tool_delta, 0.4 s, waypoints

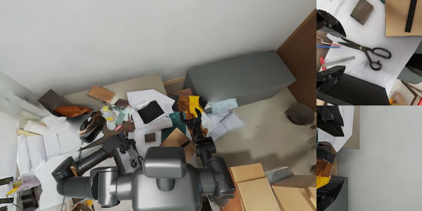R 220 1148 478, -21 24 95, 97 -3 22, 105. L -235 1254 201, 1 100 -1, -72 1 -69, 76. Camera 1394, -1 91 41, 100 1 0

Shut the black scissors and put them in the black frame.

L554510583499498551489
